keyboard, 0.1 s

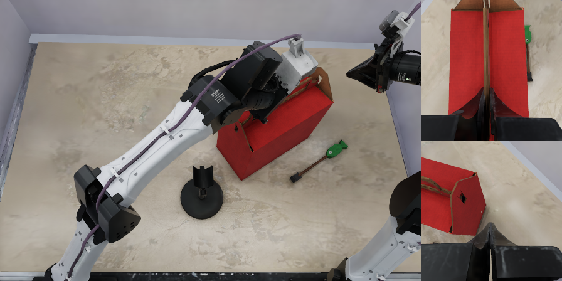R 351 615 459, -72 44 54, 60 3 80, 0. L 162 625 376, 68 59 44, 54 0 -84, 4. Camera 862, 3 91 41, 100 -3 0

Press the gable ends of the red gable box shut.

L> x4
